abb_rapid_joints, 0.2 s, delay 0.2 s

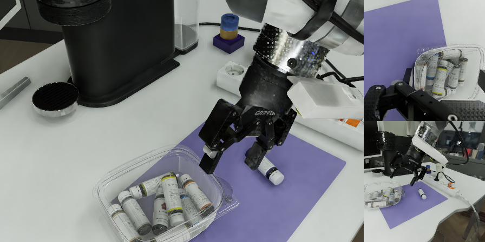R joints 0 14 0 -140 58 146 -38, 477 60 120, 9 46 -88, 23 85 47, 89. Camera 237 426 619, 49 -54 -68, -74 -67 0
MoveAbsJ [-0.4,14.1,0.2,-140.2,57.8,146.5,-38.2], vmax, fine, tool0;
g_MoveTo 88.6;

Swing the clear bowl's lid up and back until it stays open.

MoveAbsJ [-2.1,17.7,0.8,-137.7,63.4,146.7,-44.1], vmax, fine, tool0;
